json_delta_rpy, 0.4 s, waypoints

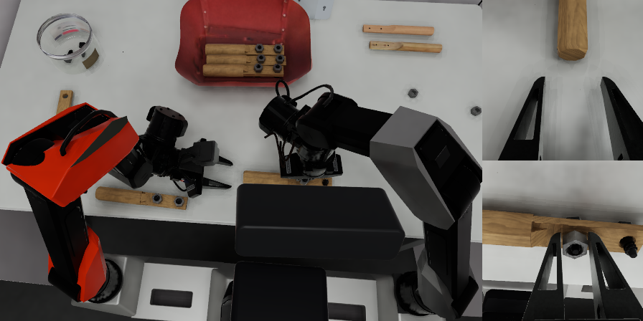R 213 -87 33, 0 0 -100, 9 -100 0, 19. L 218 80 21, -1 -86 -50, -100 1 0, 44. Camera -41 48 800, 35 0 -94, 4 -100 1

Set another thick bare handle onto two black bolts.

{"right": {"position": {"x": 0.5, "y": 0.2, "z": -1.0}, "rotation": {"roll": 0.1, "pitch": 0.2, "yaw": -22.6}, "grip": 0.15}, "left": {"position": {"x": -0.7, "y": -28.3, "z": -3.4}, "rotation": {"roll": 0.0, "pitch": -0.1, "yaw": -1.8}, "grip": 0.43}}
